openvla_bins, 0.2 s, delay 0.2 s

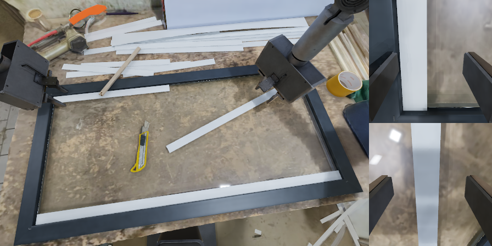R 257 -96 520, -1 33 94, -48 -83 29, 51. L -396 -84 523, 17 31 94, 13 93 -33, 46. Camera 525, 1 -33 -94

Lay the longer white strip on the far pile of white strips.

126 128 129 127 127 129 161 128 128 128 128 128 128 142
